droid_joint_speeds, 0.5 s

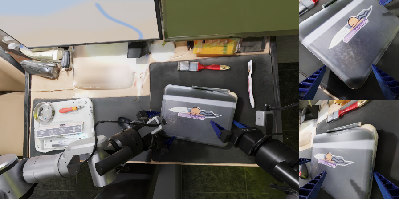R joints -25 -92 83 -92 -29 -30 -8, 265 -379 58, 52 48 -71, 0 -83 -55, 103. L joints -31 14 -69 -97 10 50 61, 248 -174 35, 31 -64 -71, -83 -54 12, 103. Camera 298 -205 710, 7 14 -99, 1 -99 -14

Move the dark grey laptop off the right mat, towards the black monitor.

[-0.03, -0.14, 0.00, -0.13, 0.03, -0.01, 0.07, 0.00, -0.11, 0.05, -0.03, -0.16, 0.04, 0.13, -0.12, 0.00]
